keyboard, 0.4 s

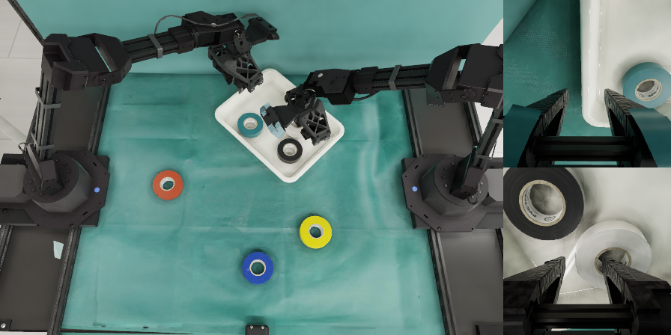R 145 860 465, 2 100 0, -45 1 89, 39. L -37 804 570, 1 100 0, 71 -1 -71, 37. Camera 888, 0 92 38, 100 -1 0

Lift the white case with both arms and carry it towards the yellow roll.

R> d8 r34 s19 q5 L> z2
